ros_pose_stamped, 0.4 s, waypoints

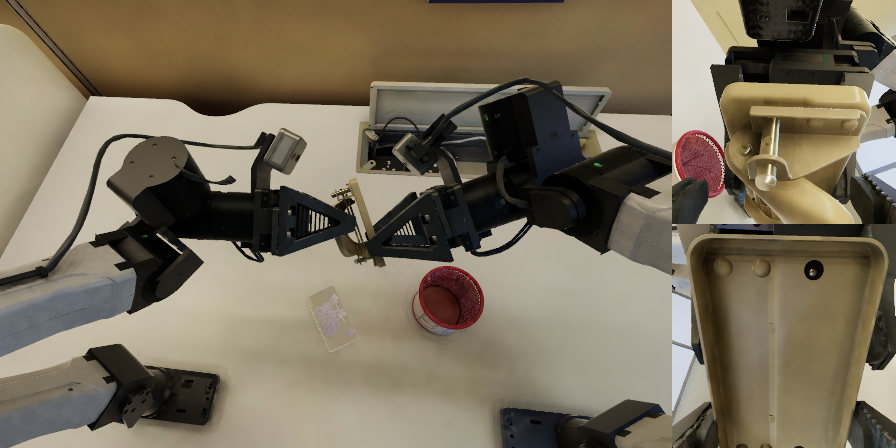R 192 -14 231, -35 92 -19, 51 1 -86, 52. L 208 26 235, 3 -100 -4, -48 -5 88, 65. Camera 50 2 566, 42 9 -90, 10 -99 -5
right_pose: {position: {x: 0.1919, y: -0.0139, z: 0.2307}, orientation: {x: -0.700, y: -0.325, z: -0.046, w: 0.634}}
right_gripper: {position: 0.0515}
left_pose: {position: {x: 0.2075, y: 0.0261, z: 0.2354}, orientation: {x: 0.700, y: -0.166, z: 0.181, w: 0.671}}
left_gripper: {position: 0.0647}

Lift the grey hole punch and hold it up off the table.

right_gripper: {position: 0.0110}
left_pose: {position: {x: 0.2148, y: 0.0200, z: 0.2429}, orientation: {x: 0.694, y: -0.168, z: 0.200, w: 0.671}}
left_gripper: {position: 0.0641}
